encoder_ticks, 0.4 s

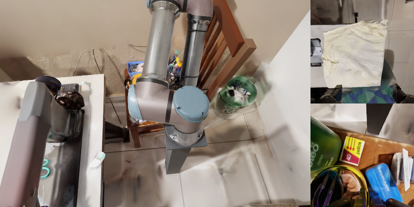R joints -16 -19 147 -219 -94 -32, 39 -572 -261, -7 -2 -100, 95 29 -7, 7. L joints 71 -126 113 -102 -81 -15, 376 337 413, 46 1 -89, 2 100 3, 87. Camera 142 14 765, -4 -49 -87, -99 10 -1
1871,1830,3717,-446,984,1685,7,2855,619,3329,886,1132,1881,87

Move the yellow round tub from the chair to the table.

1877,1805,3730,-433,984,1688,0,2855,619,3329,886,1132,1881,87
